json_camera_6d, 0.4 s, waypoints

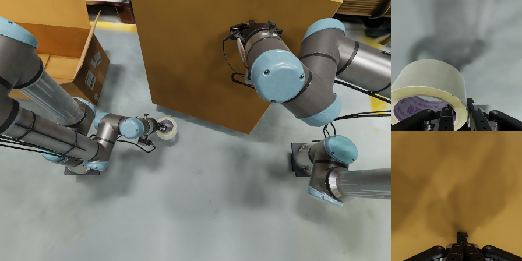R 150 -285 554, 6 -67 74, -100 -7 2, 0. L -190 -33 1047, 15 -9 98, -94 -32 11, 20. Camera 1079, 1 -33 -94
{"right": {"position": [0.150, -0.285, 0.554], "rotation": [-0.037, 0.741, 0.671, -0.998, -0.067, 0.019], "gripper": 0.000}, "left": {"position": [-0.190, -0.033, 1.047], "rotation": [-0.300, 0.945, 0.132, -0.942, -0.315, 0.114], "gripper": 0.020}}

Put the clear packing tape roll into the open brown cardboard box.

{"right": {"position": [0.144, -0.261, 0.556], "rotation": [-0.042, 0.733, 0.679, -0.997, -0.075, 0.020], "gripper": 0.000}, "left": {"position": [-0.217, -0.040, 1.024], "rotation": [-0.302, 0.953, -0.028, -0.943, -0.294, 0.157], "gripper": 0.000}}
